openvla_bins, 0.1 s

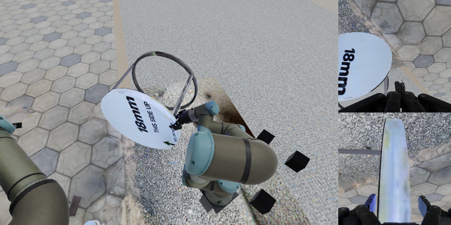R 21 64 1078, -66 28 70, -33 72 -61, 71. L -658 56 736, 21 -9 97, -96 -22 19, 1. Camera 1321, 0 -63 -77

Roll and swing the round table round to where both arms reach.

127 127 128 128 128 128 206 128 128 128 128 128 128 1
